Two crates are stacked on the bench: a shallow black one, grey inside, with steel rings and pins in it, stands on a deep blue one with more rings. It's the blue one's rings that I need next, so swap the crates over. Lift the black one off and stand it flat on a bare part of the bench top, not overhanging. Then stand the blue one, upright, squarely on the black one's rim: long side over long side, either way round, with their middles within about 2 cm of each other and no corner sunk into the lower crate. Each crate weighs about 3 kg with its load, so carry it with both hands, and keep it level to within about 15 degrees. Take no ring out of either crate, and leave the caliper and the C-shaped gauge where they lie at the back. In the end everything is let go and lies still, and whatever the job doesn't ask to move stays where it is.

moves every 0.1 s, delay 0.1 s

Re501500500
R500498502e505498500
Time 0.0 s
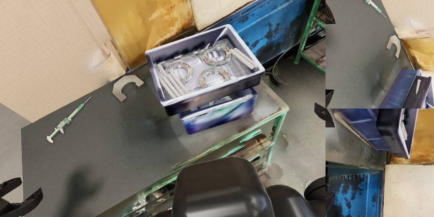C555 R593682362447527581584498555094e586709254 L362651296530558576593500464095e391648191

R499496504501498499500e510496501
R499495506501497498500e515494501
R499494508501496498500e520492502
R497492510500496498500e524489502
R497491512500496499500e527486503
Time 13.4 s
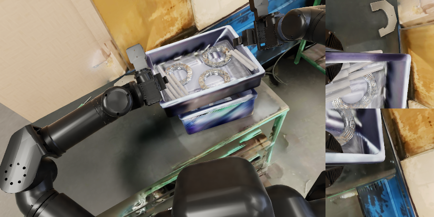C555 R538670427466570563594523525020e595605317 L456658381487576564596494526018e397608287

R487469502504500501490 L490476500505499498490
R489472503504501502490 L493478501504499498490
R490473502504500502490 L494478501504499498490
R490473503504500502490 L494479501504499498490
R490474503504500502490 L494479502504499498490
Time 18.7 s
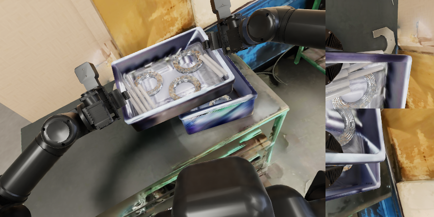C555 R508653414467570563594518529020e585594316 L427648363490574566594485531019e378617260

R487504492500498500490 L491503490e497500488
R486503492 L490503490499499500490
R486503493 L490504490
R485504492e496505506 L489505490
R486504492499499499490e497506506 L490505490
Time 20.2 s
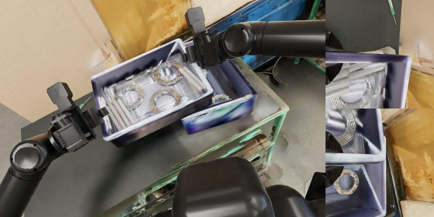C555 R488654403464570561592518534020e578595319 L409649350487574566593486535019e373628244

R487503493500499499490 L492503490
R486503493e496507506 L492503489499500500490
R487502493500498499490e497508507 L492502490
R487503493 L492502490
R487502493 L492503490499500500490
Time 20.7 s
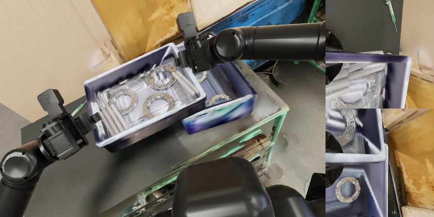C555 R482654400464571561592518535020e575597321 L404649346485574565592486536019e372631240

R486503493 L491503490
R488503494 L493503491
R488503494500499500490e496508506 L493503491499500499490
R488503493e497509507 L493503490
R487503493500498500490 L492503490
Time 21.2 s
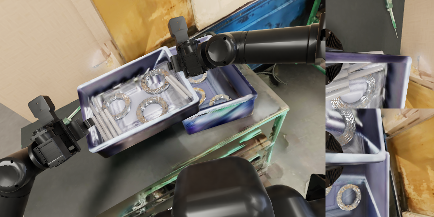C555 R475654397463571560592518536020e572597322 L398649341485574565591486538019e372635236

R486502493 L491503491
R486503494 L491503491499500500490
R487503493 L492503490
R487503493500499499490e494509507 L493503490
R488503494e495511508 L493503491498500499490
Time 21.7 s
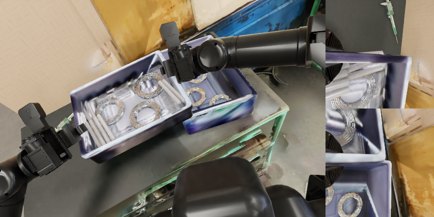C555 R468654393462571560591518537020e568598323 L392649337484574565591486539019e372640232

R488504494500498499490 L493504491
R487504494 L493505491
R487504493 L492505491
R487505493e493510506 L492505491499500500490
R487505493500499499490e493512507 L493505490
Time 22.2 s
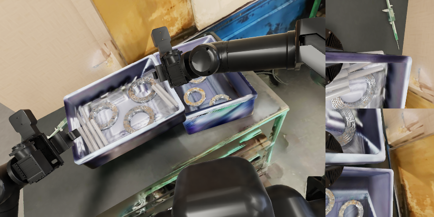C555 R461655390461571559591518538020e564601325 L386650332483575564590486541019e372643229

R487505493 L493505490
R488505494500498499490 L493505491
R488505495 L494505492499501500490
R489506495 L494506491
R489508494e494513507 L494508491499500500490e502499489
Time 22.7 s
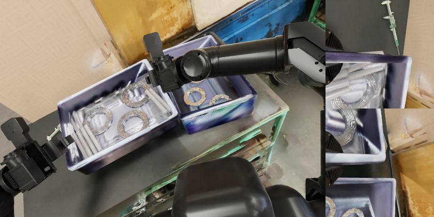C555 R455656387460571558590518540020e560604327 L380651328482575564590486542019e373647226

R489509494501499500490e494515508 L495509491e503498487
R488510494 L494510491
R489510494 L494511491
R489508494500499499490 L494510492498501499490
R489508495 L495510492
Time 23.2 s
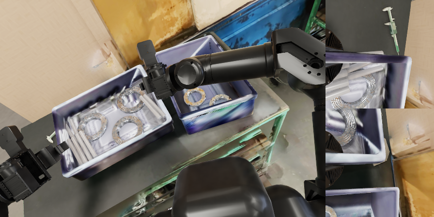C555 R448659383459571557589518541020e556607329 L375653324481575564589486543019e375648221

R489508495501499499490e491512505 L495510492498500499490e503496488
R491510495e493514505 L496512493e504494486
R491513495 L496514493
R491514494 L496516492
R491513495500499499490 L496516493
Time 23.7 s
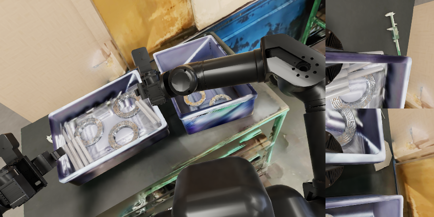C555 R443662381458571557589519542020e551611330 L370656320480575563588486544019e376648216

R492514495 L497517493
R493514496 L498516494e504499489
R494514497 L499516495e504498489
R495516498e495515504 L501518495
R496518498e496517505 L501519495
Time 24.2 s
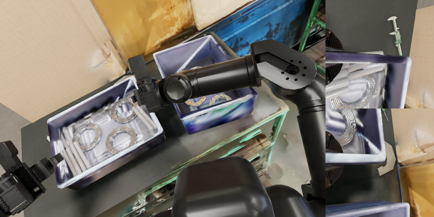C555 R439667378458571556589519542020e548613330 L366661318480575564588486545019e378649212

R497518497 L501520495
R496516497 L501518496
R496516498 L501518496
R497516498 L502518496
R499517499 L503519497
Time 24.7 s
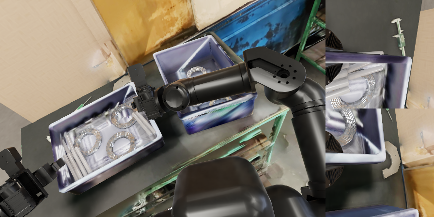C555 R436674376458571556589519542020e545619332 L363668316480575563588486545019e379652209

R500518500e498516504 L505520498
R500519500e499518504 L505520498
R500518499 L505520498
R500517500 L505519498
R500517500 L505518498
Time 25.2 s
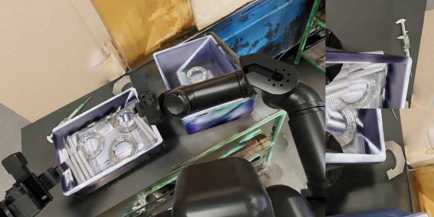C555 R435682376458571556589519543020e544625333 L362676315480575563588486544019e381656207

R501518500 L506519498
R501518501 L506519499
R502519501e500517502 L507520499
R502518501e500519502 L507520499e504503494
R502518500 L507519500e504502494
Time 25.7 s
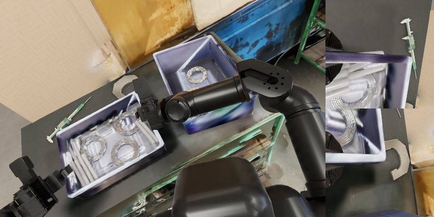C555 R434689375458571556588519543020e543630334 L361683315480575563589486544019e383660205

R503517500 L507518499
R502516501 L507518499
R502515501 L507516499
R502513501 L507514499
R502512501e501515501 L507514499
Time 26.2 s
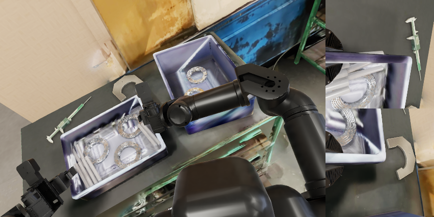C555 R434695375458571556589519542020e543634334 L362690315480575563589486544019e385662204

R502511501e501515501 L506512500
R502510500 L506511500
R502508501 L506510500
R502509501 L506510500
R502509501 L506510499
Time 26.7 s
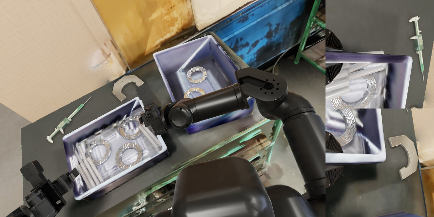C555 R434699375458571556589519542020e543638334 L362693315480575563589486544019e386664203

R502509500 L507509499
R502508500e501512500 L506509499
R502508501e501513500 L506508500
R502508500 L506508500
R503506500 L506507500
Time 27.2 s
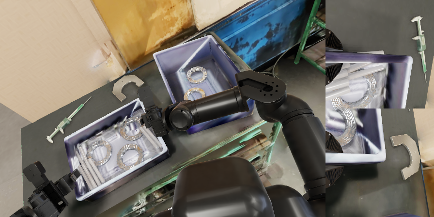C555 R434702375458571556589519542020e543642334 L362696314480575563589486544019e387665203

R502505500 L506507500
R502506500 L506507500
R502507501 L507508500
R502508500e501511499 L506508499
R502508500e501513499 L506508499
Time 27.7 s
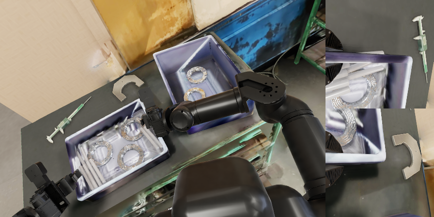C555 R434703375458571556589519542020e543643334 L362698315480575563589486544019e387666203

R503508500 L506508500
R503507500 L507507500
R503506500 L507506499
R503505500 L507505499
R503505500 L507505500
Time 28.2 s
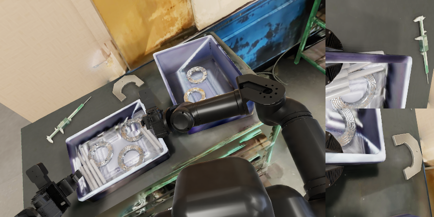C555 R434704375457571556588519542021e543646334 L361699314480575563589486544019e388667202

R503505500 L507505500
R503505500 L507504500
R503504500 L506503500
R502504499 L505502500
R502503499 L505502500
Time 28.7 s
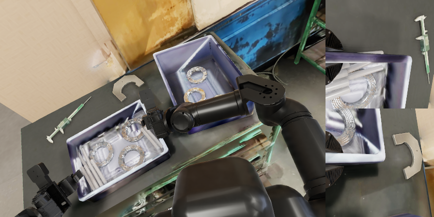C555 R434705376458571557589519542021e543646334 L362700314480575563589486544019e388667202

R501503499 L504502500
R500502499 L503501500
R500501499500499499518 L502501500500500500520
R500501499500499499518 L502501500500500500520
R500502498500500499515 L502502499500500500517
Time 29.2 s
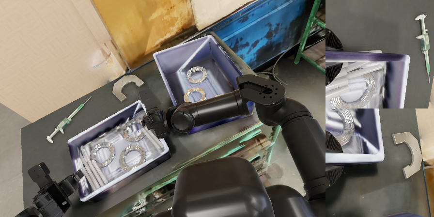C555 R435704376458570558589518543026e543646334 L363699315481575563589486544026e388667202

R501507496499499499506 L499506496498500500507
R501506496 L499506496
R501504498 L499504498
R501503499 L499503498
R501502499 L499502499
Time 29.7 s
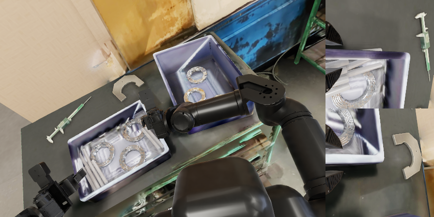C555 R434705376458571557588518543037e543646334 L363700315481575563589486543037e387666202

R501494499 L499494499
R500487500 L500487499
R500468501 L499470499
R501456500 L499458498
R501443499501500501519 L497447497501500501518
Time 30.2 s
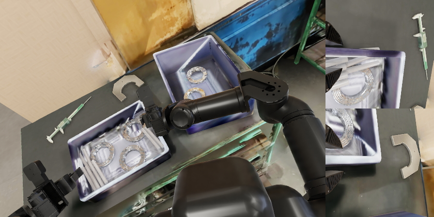C555 R435698375459572556589517543037e544642334 L364692314482576562589485543037e385662203

R503440498501500501519 L497444496501499501518
R504441499501500501514 L495445495500499501513
R506446499501500501505 L495450494500500501505
R503467500 L495471497
R500488501 L497491499
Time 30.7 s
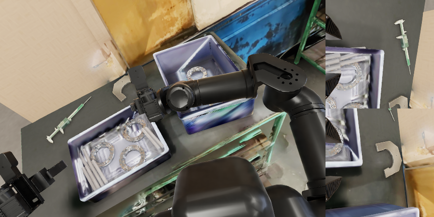C555 R438672374458571557589517543055e547629334 L363666312481576563589486544055e380651207

hold
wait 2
R505499504501500499500e503497500
R519497517504500498500e514490500
R539495533507501496500e529482500
R561492545509503494500e542474497
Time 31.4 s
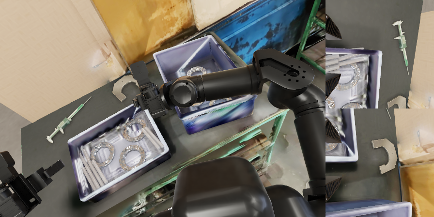C555 R443670379460570559589514544055e553626334 L362665311481576563589486544055e380650207

R579490550509503492500e554469492
R595489550508504492500e563468485
R606490543506505494500e569470476
R612493531503505495500e571476468
R610498516500505498500e569484462
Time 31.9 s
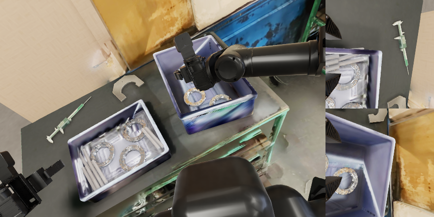C555 R489666402471566570592499539055e582612326 L362665311481576563589486544055e380650207

R599503502497505502500e564492458
R582509490494504504500e556501458
R564511483494503506500e547508462
R545512480495501508500e537512467
R528511482495500507500e526511475
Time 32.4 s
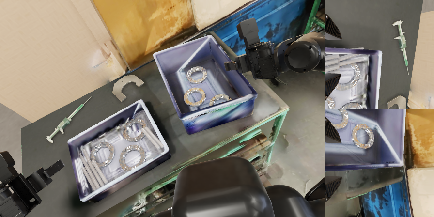C555 R532669400471569566594508533055e611610308 L362665311481576563589486544055e380650207

R514506488497500504500e514508486
R504501495e505503494
hold
hold
hold
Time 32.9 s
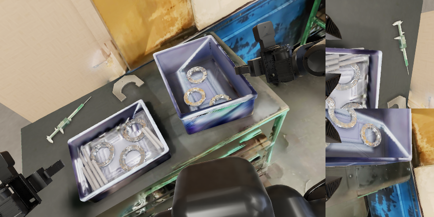C555 R537672396468570563594514532055e618613301 L362665311481576563589486544055e380650208

hold
L501500503e499499502
L505498512500501499500e496496508
L511496524500503497500e492493517
L517495534501504496500e489490524
L522493543501504496500e488487531
L528492551500505496500e487483539
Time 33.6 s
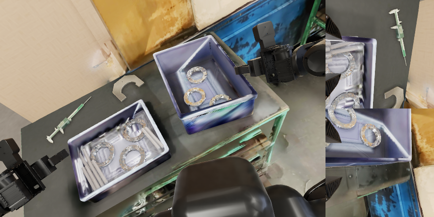C555 R537671396468570564594514532055e618613301 L368663323487576564590482540055e376646216

L535493557500506495500e488479546
L541494560499505495500e491477550
L546496561498505496500e495474555
L551498562497505497500e501473559
L554501560497504498500e507472560
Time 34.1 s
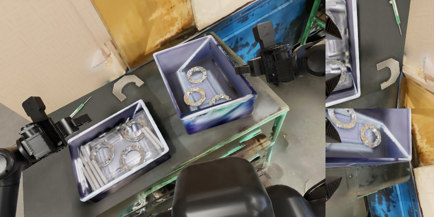C555 R537671396468570564594514532055e618613301 L388659354499577564591475532055e372634241

L557505558497503499500e513471560
L558507554497502500500e520471558
L558508551498501502500e526472557
L556510546498500504500e531474553
L554511541499500505500e535476549
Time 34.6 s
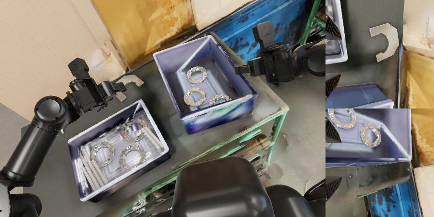C555 R537671396468570564594514532055e618613301 L416661381502580561592475530055e380621269

L550511537500500506500e538479543
L546511532501500506500e539482538
L541509528502499506500e538485531
L535507524503499506500e536487526
L529505519503500506500e532490520
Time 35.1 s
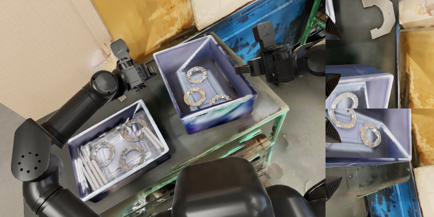C555 R537671396468570564594514532055e618613301 L444667401493579561594485530055e400611292

L522504515503500505500e526492515
L516502511502500503500e519494510
L508501506e512497506
L501499503e504498502
L499498502
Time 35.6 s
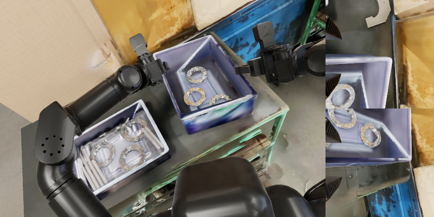C555 R537671396468570564594514532055e618613301 L454669406489577563595489529055e411608299

L499498501
L499498501
hold
hold
hold
hold
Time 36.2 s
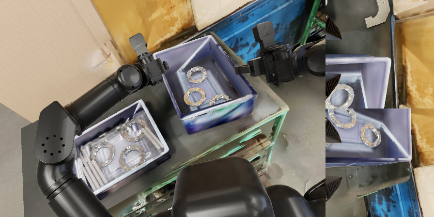C555 R537671396468570564594514532055e618613302 L454669407489576564595489529055e411608299

hold
R500506501500500500493 L501505502501499501493
R499512503500500500493 L502510504501499501493
R498517502499500500494 L505516502499500500494
R498513501 L504513502
R498512501 L502511503e499513506
R497512502 L502512504e498515506
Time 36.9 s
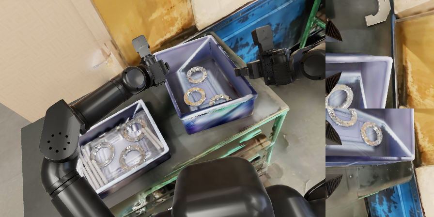C555 R537676397467570564594515532048e617615303 L454673408488576564595490530048e413609301

R497513501 L502514503
R498511501 L502511503
R498510501 L503509503
R498508501 L502508502
R499508501 L500508501
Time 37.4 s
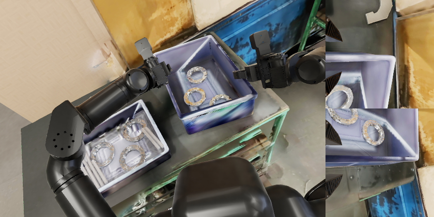C555 R536681398467570564594515532048e616615305 L455677410488576564595489530048e413613303

R499508502 L500508502
R499508502 L501508502
R499506501 L501508502
R499506501 L501507502e500509503
R499505501 L500507501e499509503
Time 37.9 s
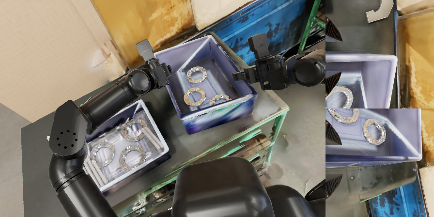C555 R535684399467570564594515532048e615616306 L455680411488576564595490530048e414615304

R499505501 L501506500
R499505502 L500505501
R499505501 L501504502
R500504501 L501504501
R499504501 L501505501
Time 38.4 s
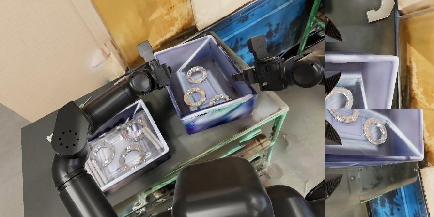C555 R535686399467570564594515532048e614616307 L455682412488576564595489530048e413617304

R499505501 L501506501
R499506501 L501506501
R499505501 L500506501
R499505502 L500506502
R499504502 L500506501
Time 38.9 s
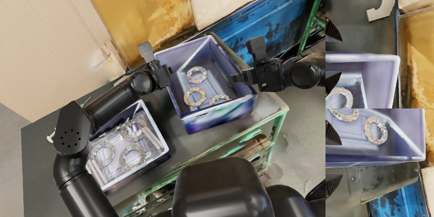C555 R534688400467570564594515532048e614617308 L455684413488576564595489530048e414618305

R500503501 L501505500
L501503500
L501503500
L500502500
L500502499
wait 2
R500500500500499500460 L500501500500500501460
R500500500500499500460 L500501500500500501460
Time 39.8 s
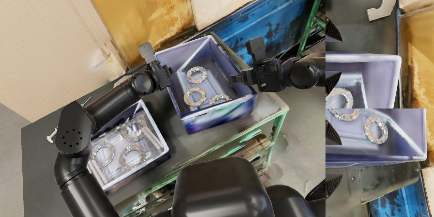C555 R534689400467570563593514532043e613617309 L455685413488576564595490530043e414619305

R501500499500500500462 L501501500500500500462
R500500499500500500480 L500500500500500500480
R500500499500500500484 L500500500500500500487
R500500499500500500484 L500500500500500500487
R500500499500500500484 L500500500500500500487
R500498500 L500498500
R500496500 L500496500
R500491502499498500490 L499491499499498500490
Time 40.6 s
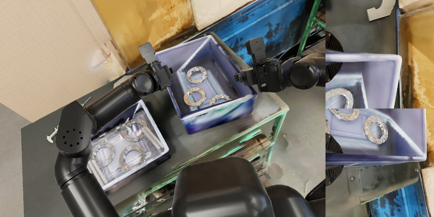C555 R534689400467570564593514533016e613617309 L456685413488576564595490530014e414619306

R500486504 L499487498499497500490
R500484511501495501490 L498485496501494499490
R499482517502492502490 L497484494502492499490
R500481521502492502490 L498482493502491499490
R500481519503496502490 L498482498503493500490
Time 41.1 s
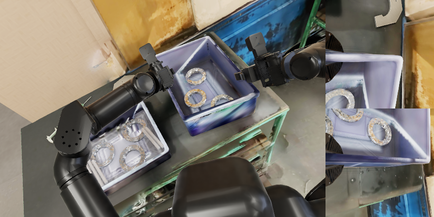C555 R535688402462573556590514542016e612615309 L455685408482578560592491539013e414618305

R499482520504495502490 L498482498503493500490
R498483521503492502490 L498483495503491500490e497503500
R498483523503492502490 L499482494504490499490e498504500
R499484523503492502490 L501485495504490498490
R499485517503496502490 L500485500503494499490
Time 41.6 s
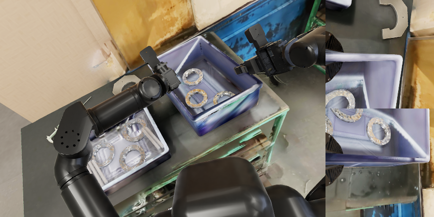C555 R534687407455573551583514553016e608613312 L455684403474578556586492550013e414619305

R498485517503496502490 L501485499503493499490
R496485519503493502490 L500485496504490500490
R497485522503492502490 L502485494504490500490
R497486522502491502490 L503486494503490499490
R496487521502491502490 L504487493503490499490
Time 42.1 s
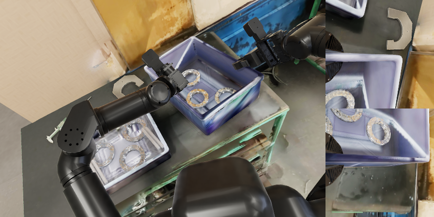C555 R533686414447573543574515566016e601612317 L456683397465578551577493564013e417619307

R496487521503492502490 L504488494504490499490
R496488521503493503490 L504489494504491500490
R496488520503493503490 L504489495503491500490e513491502
R497487516503495502490 L503489499503494500490e511490501
R496486515503496502490 L502488500504495500490
